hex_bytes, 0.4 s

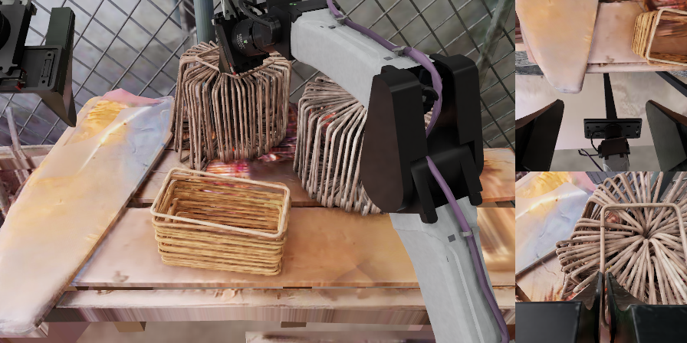R -68 343 661, -61 43 67, 74 1 67, 5. L -261 245 362, 3 88 47, 100 -2 -2, 87. Camera 559, -1 68 73, 100 2 0

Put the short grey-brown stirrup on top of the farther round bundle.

6FF7E188C80D7BD805FFF800800800800800800000
